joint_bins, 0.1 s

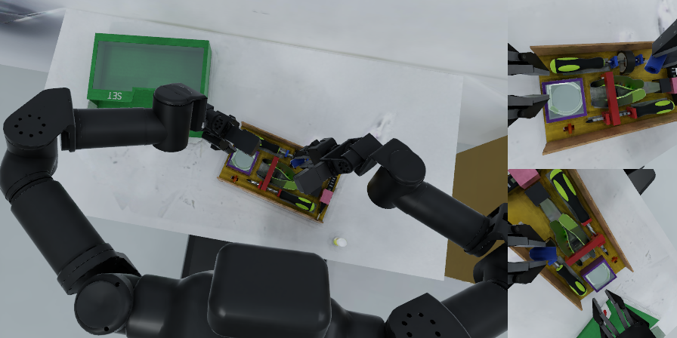R joints -51 -54 77 -122 10 17 56, 341 -64 129, 2 46 -89, 73 60 33, 20. L joints 92 130 64 -116 24 31 -40, 362 122 92, -4 -31 -95, -93 35 -7, 28. Camera 153 29 1191, 13 3 -99, 17 -98 0

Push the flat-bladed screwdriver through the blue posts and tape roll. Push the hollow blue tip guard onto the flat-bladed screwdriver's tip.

135 125 124 118 121 156 121 0 129 131 129 131 129 130 128 67
